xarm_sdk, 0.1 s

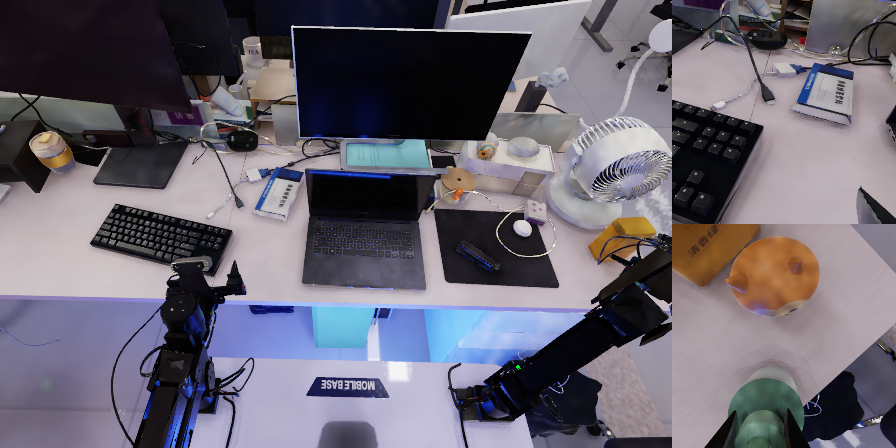R 257 -673 97, 36 -30 -88, -64 -77 0, 21. L 241 307 134, 98 3 -21, 5 -99 13, 87. Camera -167 40 850, 60 0 -80, 2 -100 2
right.set_servo_cartesian([256.7, -673.1, 96.5, 180.0, -28.1, -40.0])
right.set_gripper_position(202)
left.set_servo_cartesian([241.4, 306.5, 133.6, 149.0, -75.7, 33.3])
left.set_gripper_position(850)

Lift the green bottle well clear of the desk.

right.set_servo_cartesian([257.3, -673.4, 98.9, 180.0, -28.5, -40.0])
right.set_gripper_position(0)
left.set_servo_cartesian([241.4, 306.5, 133.7, 149.0, -75.7, 33.3])
